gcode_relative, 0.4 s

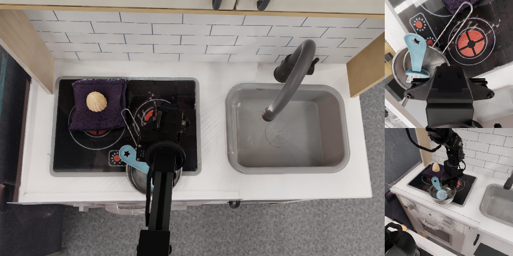R 276 -3 114, -2 0 -100, 90 -43 -2, 7. Camera 150 0 764, 24 -8 -97, 1 -100 8

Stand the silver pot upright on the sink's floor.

G91 G1 X-2.0 Y-0.2 Z4.8 A0.0 B0.1 C0.0 S0.0
